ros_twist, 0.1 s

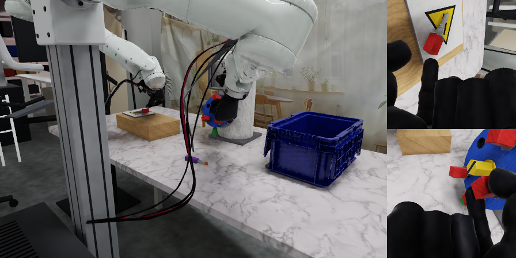R 476 -87 170, 73 68 -7, 32 -24 92, 15, tips -10 -145 193, -1 -159 184, -30 -138 94, -13 -136 83, 2 -128 80. L 454 309 122, -30 41 -86, 81 59 0, 24, tips -32 151 185, -21 172 180, -29 139 86, -18 136 76, 1 130 70. Camera -291 -662 371, 70 65 -29, 68 -73 0

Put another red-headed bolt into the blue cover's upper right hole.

right_twist: {linear: {x: 0.026, y: 0.002, z: -0.009}, angular: {x: 0.00, y: 0.00, z: 0.00}}
right_gripper: {position: 0.000}
right_thumb: {thumb_x: 0.000, thumb_y: 0.000, thumb_z: 0.000}
right_index: {index_x: 0.000, index_y: 0.000, index_z: 0.000}
right_middle: {middle_x: 0.000, middle_y: 0.000, middle_z: 0.000}
right_ring: {ring_x: 0.000, ring_y: 0.000, ring_z: 0.000}
right_little: {little_x: 0.000, little_y: 0.000, little_z: 0.000}
left_twist: {linear: {x: 0.000, y: 0.000, z: 0.000}, angular: {x: 0.00, y: 0.00, z: 0.00}}
left_gripper: {position: 0.028}
left_thumb: {thumb_x: 0.000, thumb_y: 0.000, thumb_z: 0.000}
left_index: {index_x: 0.000, index_y: 0.000, index_z: 0.000}
left_middle: {middle_x: 0.000, middle_y: 0.000, middle_z: 0.000}
left_ring: {ring_x: 0.000, ring_y: 0.000, ring_z: 0.000}
left_little: {little_x: 0.000, little_y: 0.000, little_z: 0.000}
